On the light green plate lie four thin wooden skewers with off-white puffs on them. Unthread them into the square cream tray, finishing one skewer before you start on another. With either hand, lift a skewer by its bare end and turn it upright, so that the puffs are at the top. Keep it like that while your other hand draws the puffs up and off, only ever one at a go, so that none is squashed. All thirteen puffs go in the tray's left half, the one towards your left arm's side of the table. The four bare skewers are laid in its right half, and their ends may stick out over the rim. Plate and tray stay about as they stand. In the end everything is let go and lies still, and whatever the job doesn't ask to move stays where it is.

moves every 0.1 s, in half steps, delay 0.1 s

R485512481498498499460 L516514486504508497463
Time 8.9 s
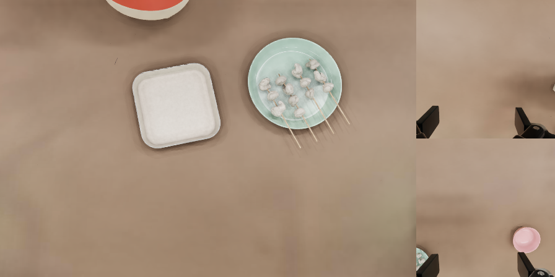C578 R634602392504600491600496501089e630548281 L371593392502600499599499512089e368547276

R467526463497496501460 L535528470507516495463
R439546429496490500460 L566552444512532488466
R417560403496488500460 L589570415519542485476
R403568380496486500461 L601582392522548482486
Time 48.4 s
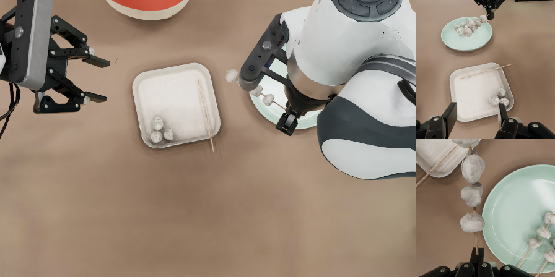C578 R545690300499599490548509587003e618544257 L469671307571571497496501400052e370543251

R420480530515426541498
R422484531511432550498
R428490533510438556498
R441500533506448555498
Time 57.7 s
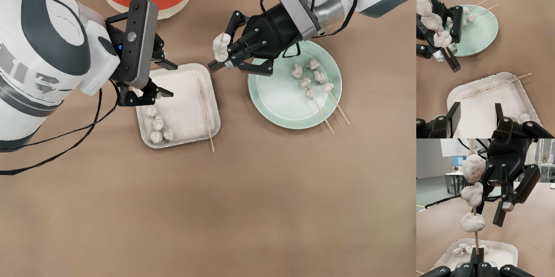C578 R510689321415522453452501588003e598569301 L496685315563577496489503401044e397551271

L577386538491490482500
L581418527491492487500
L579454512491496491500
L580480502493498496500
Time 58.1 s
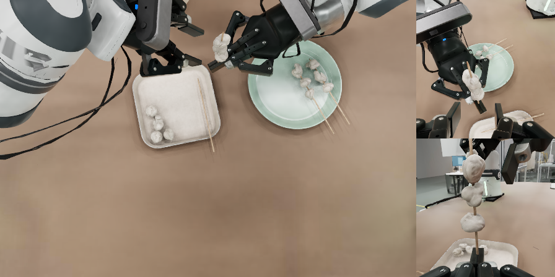C578 R510689321415522453452501588003e598569301 L506667321571571499495504400044e393549268

L560500496494500499500
L541510498495500502500
L523514503
L513510504
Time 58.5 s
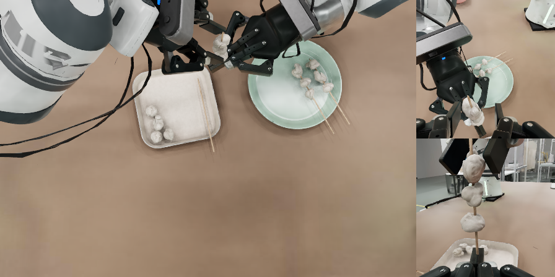C578 R510689321415522453452501588003e598569301 L514664320572569498495502400044e396550269

L511506505
L509504504
L507504504
L505504503
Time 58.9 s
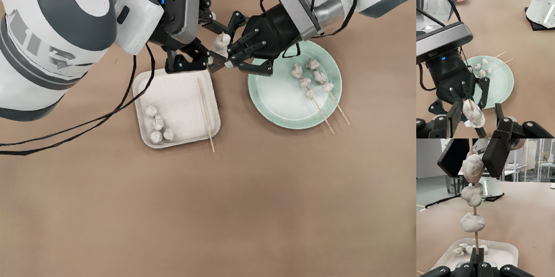C578 R510689321415522453452501588003e598569301 L515665321572570497495501400044e397551270

L503504499
hold
hold
hold
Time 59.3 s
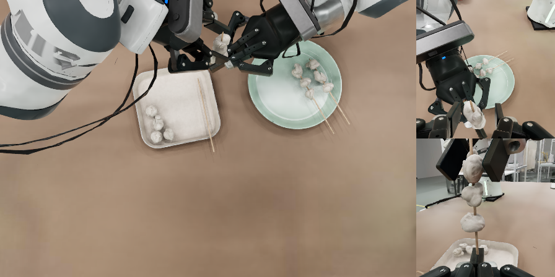C578 R510689321415522453452501588003e598569301 L515666321571570497496501400044e397551271

hold
hold
L498498504500500500461
L499498506500500500461
L499498506500500500464
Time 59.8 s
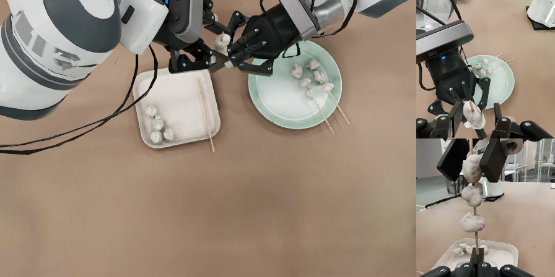C578 R510689321415522453452501588003e598569301 L515666321571570497495501400036e398551271

L499500506500500500474
L498500504498500499483
L500502500498502499491
L500474500498502499491
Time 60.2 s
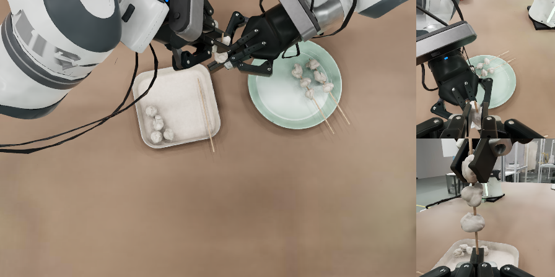C578 R510689320415522452451501587003e598569301 L515665322571570498496501400014e397551271

L500446500498502499491
L498410499
L496380498
R499504497 L461384485
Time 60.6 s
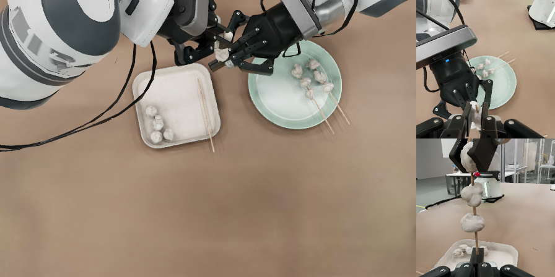C578 R510689321415521453452501588003e598569301 L516661323569572498496501400014e396550269

R500508496 L423400471496500494490
R500510496 L393462460496502498490
R502510496 L371522454498506504490
R500504496 L380590454497510510490
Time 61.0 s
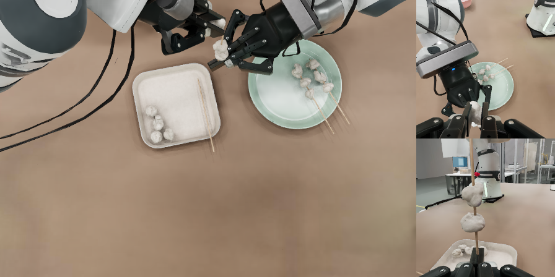C578 R510689321415522453452501588003e598569301 L510651322570571499496502400014e388547264

R500498496 L397634460499512511490
R499496497 L419654466498514513490
R498494499 L434662476500514513490
R499494502 L445660484501514512490
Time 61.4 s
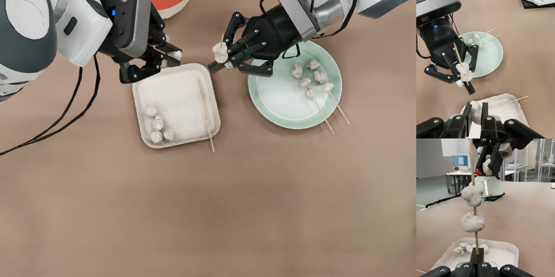C578 R510690320415522452452501587003e598569301 L495670315565576495492500400014e387547264

R499494502 L451654491503512513490
R501496503 L457638497504510511490
R501496503 L466622501504510509490
R501496503 L479598505504508504490
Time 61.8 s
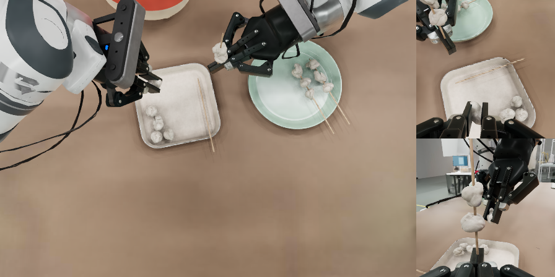C578 R510690320415522452451501587003e598569301 L487692312558581491486498401014e397551272

R501496503 L487584509505506503490
R501496503 L494562513504504500490
R501496503 L498546513
R501496503 L502526514505500498516
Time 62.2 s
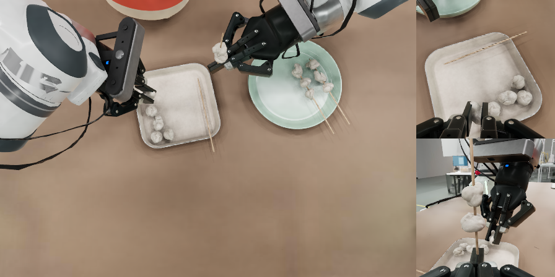C578 R510690320415522452451501587003e598569301 L484705311555583489483498401014e404556278

L503512513504500497517
L503502513504500497517
L502498510504500496508
L500474509
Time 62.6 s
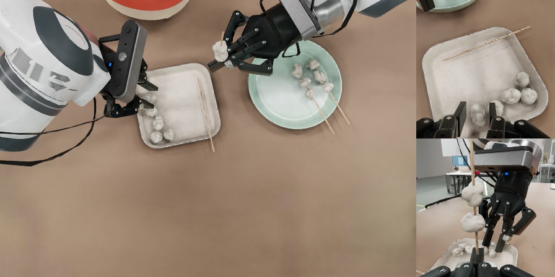C578 R510689321415522453452501588003e598569301 L485707312555583489483498401031e406558279

L500450509
L522412518503496490513
L541378525501492485513
L561358530499488479511
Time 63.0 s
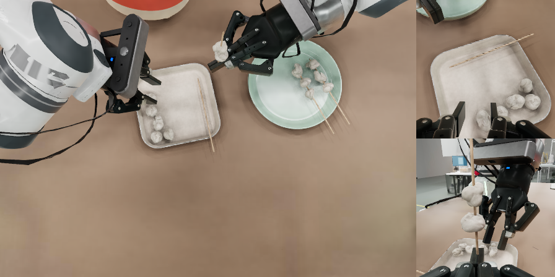C578 R510689321415522453452501588003e598569301 L487702314556582491484500401038e404556278

L573352532498486477500
L582360528496488476500
L586372525495488475500
L582404514494492481500
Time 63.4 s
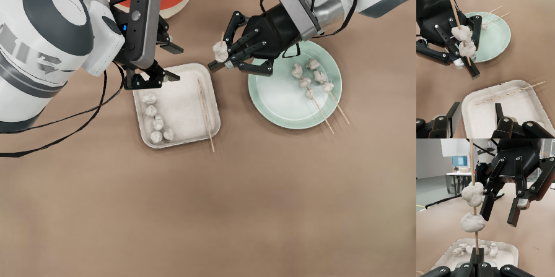C578 R510689321415522453452501588003e598569301 L499683320565576497492503400044e398552273

L580432506494494486500
L575462497496498491500
L572482494496500496500
L551498492
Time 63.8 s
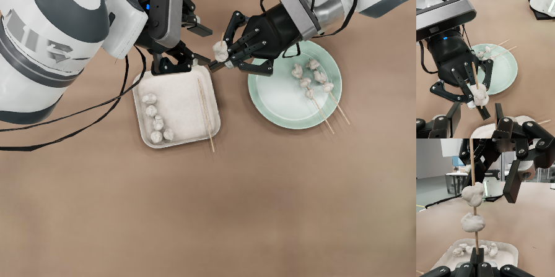C578 R510689321415522453452501588003e598569301 L510671322571570498496502400044e398551272

L530506497
L513508500
L506506501
L503502499
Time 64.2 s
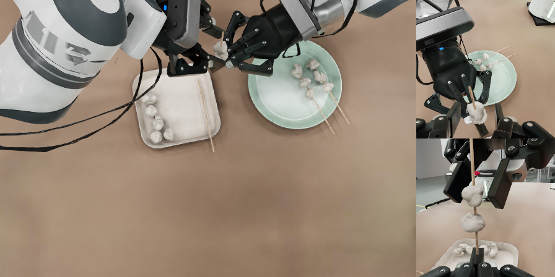C578 R510689321415522453452501588003e598569301 L515671322572570497495501400044e400553273

hold
hold
hold
hold
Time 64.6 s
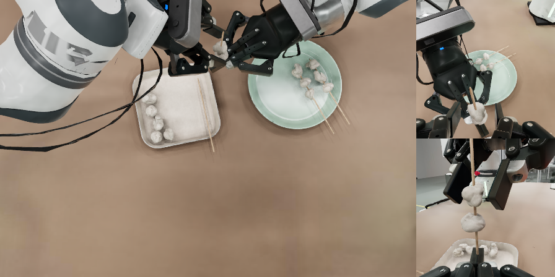C578 R510689321415522453452501588003e598569301 L515671322571570497495501400044e401553273

hold
hold
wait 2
L499500502500500500460
L501500503500500500460
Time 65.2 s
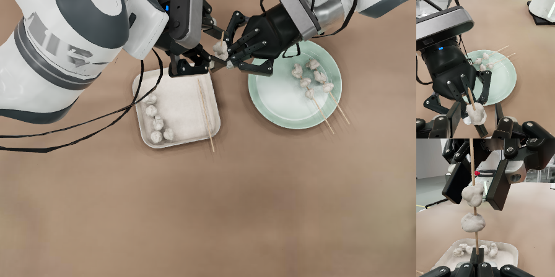C578 R510689321415522453452501588003e598569301 L515672322571570497495500400043e401553273

L501500503500500500463
L501500503500500500473
L500500500500500500483
L501500498498500499491
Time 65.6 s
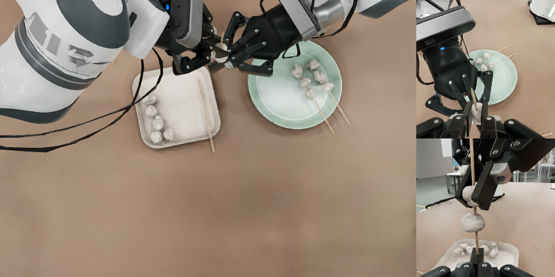C578 R510689320415522453452501588003e598569301 L515672322571570497496501400014e401553273

L501474498498500499491
L501448498498500499491
L500414500
L498382499
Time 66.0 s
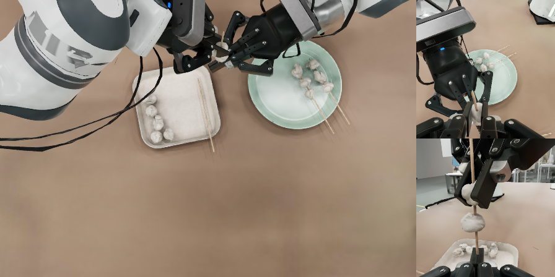C578 R510689321415522453452501588003e598569301 L516670322570571497496500400014e400553272

R497502496 L492360494
R497506492 L487348491
R498510490 L443380480499502493490
R500514491 L401418475498502495490
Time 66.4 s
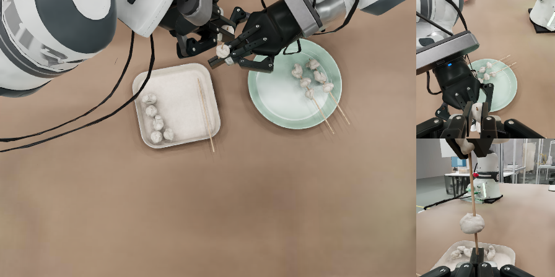C578 R510688321414522453452501588003e599568300 L516657324569572498496501400014e394549268

R503516495 L379490473498504499490
R503512499 L373552473497508505490
R500504504 L389610472500512509490
R498498508 L410640473501514512490
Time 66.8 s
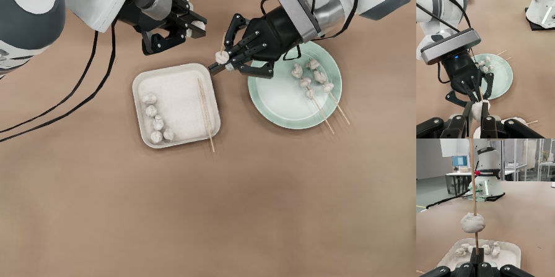C578 R511690319415522453452503588003e598569301 L503655322569573498496501400014e386546263

R496494509 L428652478501514512490
R496494509 L440658486501514512490
R496494507 L447652494503512513490
R496496503 L453646501504510511490
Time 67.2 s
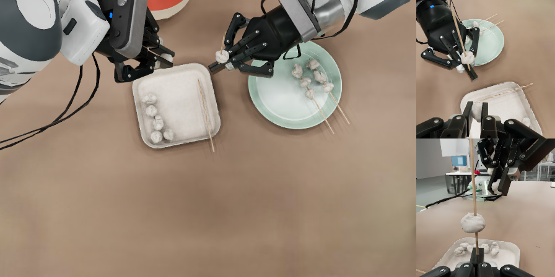C578 R510690320415522453452502588003e598569301 L492678318563578493489500401014e391548268

L460628505504510509490
L470612507505508507490
L479590512504506504490
L487576513505504503490
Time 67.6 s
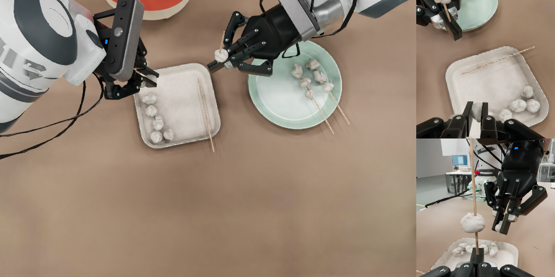C578 R510690320415523453452501588003e598569301 L485697316557582490485499401014e400554276

L493556514
L497540514e519524534
L500524513504502497517e510516525
L501510512504502497517
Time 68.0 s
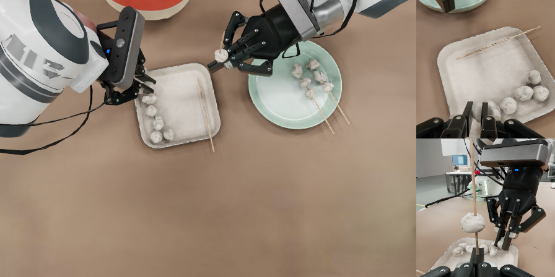C578 R510690320415523453452501588003e598569300 L484707317555583490484499401014e405558280

L502502510504500497516
L502498505504502497508
L504468504
L506440505504500496500
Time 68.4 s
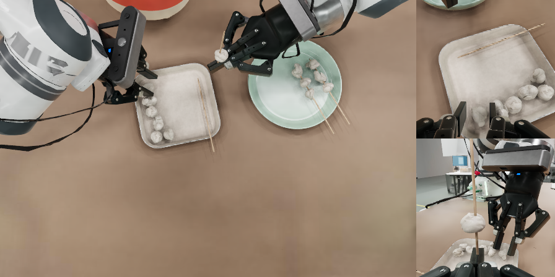C578 R510689320415522453452501587003e598569300 L484708317555583490484499401031e406559281

L537402512502494487513
L564372514499488479513
L592358517498484472511
L606360515497482470500
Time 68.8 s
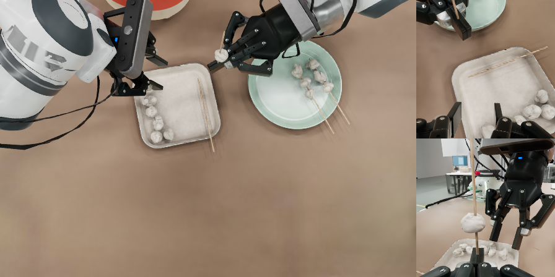C578 R510689320415522453452501587003e598569301 L491697320560580493486501401043e403556279

L605390510495484473500
L598420504495486479500
L588454499495490487500
L582476496495494493500
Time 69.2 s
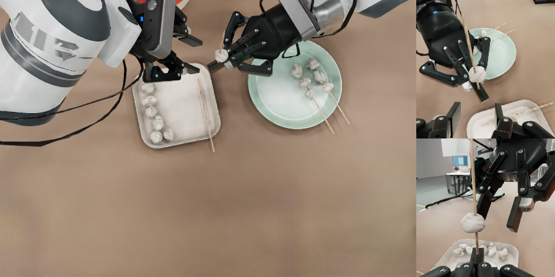C578 R510689320415522453452501587003e598569301 L507681322569572496493502400044e401554276

L556494499497494496500
L533504501
L514508503
L505504503
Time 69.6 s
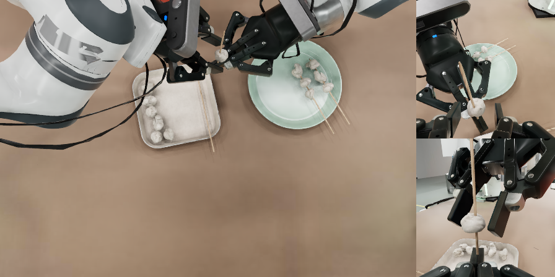C578 R510689320415522453452501588003e598569301 L515679321571570497494501400044e403555276

hold
hold
hold
hold
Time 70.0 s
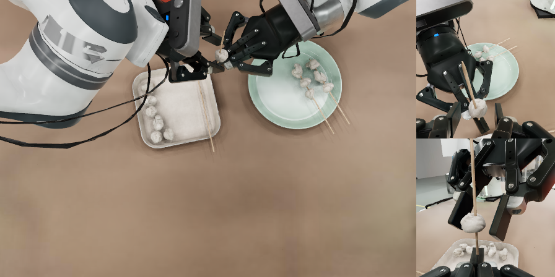C578 R510689320415522453452501588003e598569301 L515679322571570497495501400044e404556277

hold
hold
hold
hold
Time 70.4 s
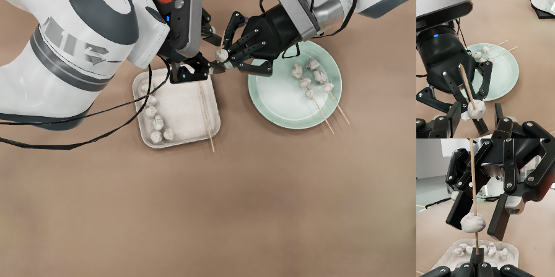C578 R510689320415522453452501588003e598569301 L515679322571570497496501400044e404556276

hold
L499500502500502500461
L501500503500502500461
L501500503500502500464
L501500503500502500474
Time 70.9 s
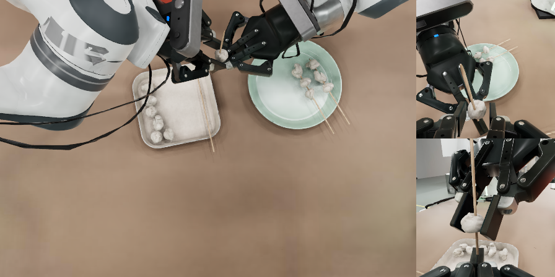C578 R510689320415522453452501588003e598569301 L515679322571570498496501400026e404556276

L500502500500502500484
L500502500499502502489
L500474500499502502489
L500446500499500502489
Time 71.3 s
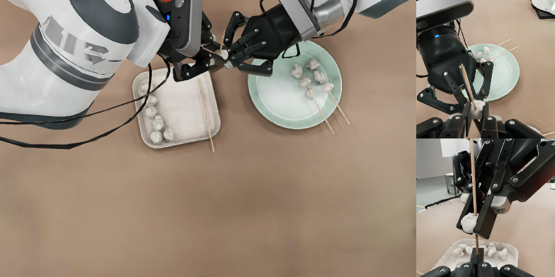C578 R510689320415522453452501588003e598569301 L515679322571570497495501400015e404556276

L500408500
L498376499
L495352497
R499506497 L494336495501498494490
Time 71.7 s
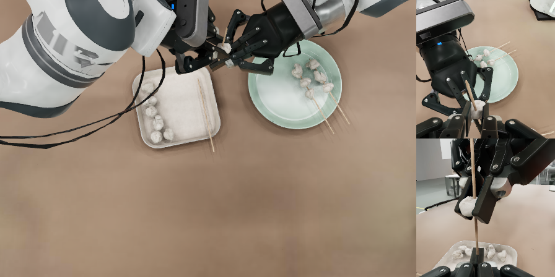C578 R510688321414521453452501588003e598569301 L516672323569572497495500400015e401554274

R498508495 L475342483499498493490
R500510496 L456354471499500493490
R502514496 L424420451498502495490
R504516500 L396482435498504499490
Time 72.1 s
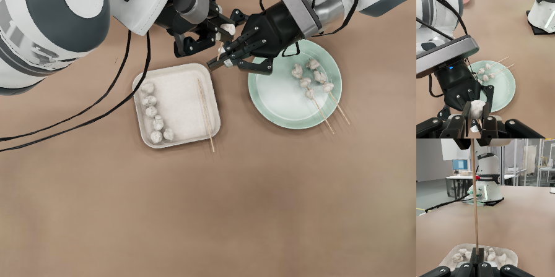C578 R510687320414520452452501588003e598569301 L515655323570571498495501400015e393549267

R505516503 L395560432499506506490
R502508501 L406620438501510512490
L425652449502512514490
L440666463503512517490
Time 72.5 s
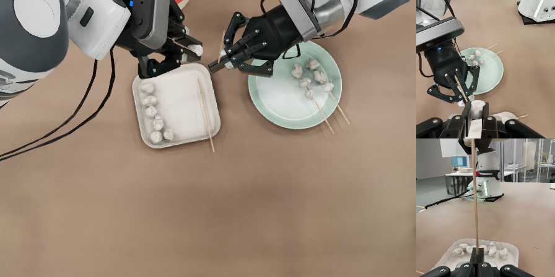C578 R510690320414522453452502588003e598569301 L503662315568573495493500400015e387546263

R501498498497504492498 L453666474505512516490
R504498496493510483498 L460664478505512516490
R511498492484524465498 L467648481506510514490
R516490486477534453498 L476632486505510512490
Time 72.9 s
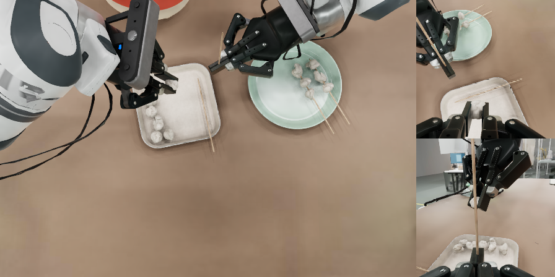C578 R511692321415525454454504589003e598568299 L494686310561579491487499401015e396550270

R520480478472542444498 L487606491504508509490
R522472473469546440498 L493590496505506507490
R526470470469550437498 L499566502505502503490
R529470470467552437498 L502548505
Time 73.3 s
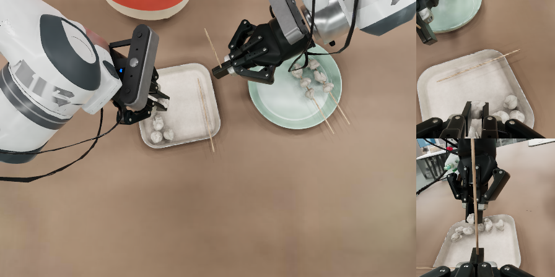C578 R513695319418545466475525593003e600561290 L490703307556582489484498401015e405556276

R530474470467552437498 L504528506504500500515
R529476472466554438498 L504514506504500500515
R527480469468552439498 L504504504504500500515
R526484466469550437498 L503500504504500500506
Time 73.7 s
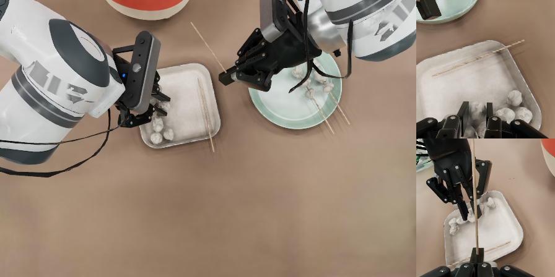C578 R517694316429567477509542590003e603553278 L491707307556582489483498401027e408559279

R519488462469550437498 L499470502
R512490463470546443498 L495440502
R507490468478538455498 L494442499
R503492468477538457498 L462400495502494492521
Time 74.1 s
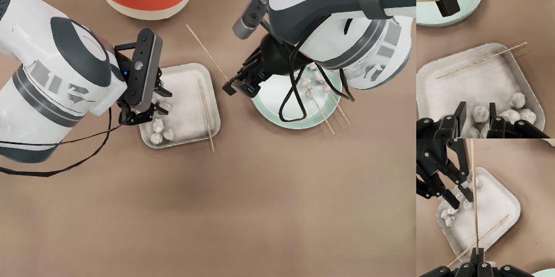C578 R519694311448583479541546579003e604550271 L492705309556582490483500401031e407558278

R504494475483532467498 L455418487500494491521
R500496469480536459498 L426386483498492486519
R491494464479538456498 L400364481495488478509
R487494467480534459498 L413386481495488479500
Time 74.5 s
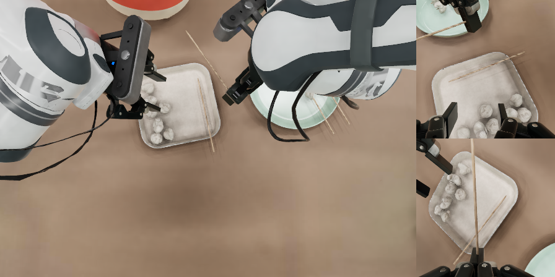C578 R519694307462590478561542568003e604550269 L488695310559581493486502401052e399552272

R479494456476538454498 L396372480495486475500
R476498450472544448498 L404386477494486477500
R473504446468548439498 L410392475494488477500
R469510446468550435498 L432420475495492482500
